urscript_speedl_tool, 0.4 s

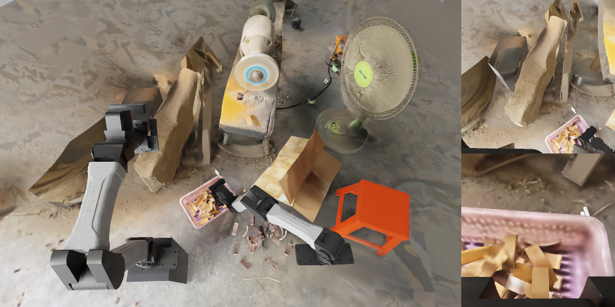R -33 1356 464, -44 71 55, 77 0 63, 32. L -270 703 427, -3 68 73, 100 0 4, 73. Camera 1402, 2 87 49, 100 -2 0

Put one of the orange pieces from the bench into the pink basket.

speedl(in_tool([0.002, -0.001, 0.000, 0.01, 0.01, 0.00]), a=5) # right
rq_move(145) # right
speedl(in_tool([0.000, 0.000, 0.000, 0.00, 0.00, 0.00]), a=5) # left
rq_move(3) # left
